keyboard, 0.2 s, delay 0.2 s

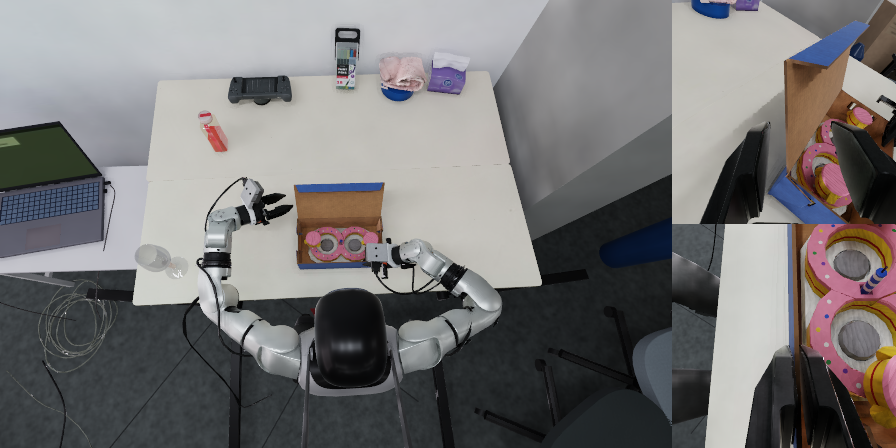R 86 948 192, -71 70 -4, -2 4 100, 3. L -132 837 330, 85 30 43, 52 -34 -78, 40. Camera 1016, 0 95 31, 100 0 0

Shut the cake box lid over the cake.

R> x3
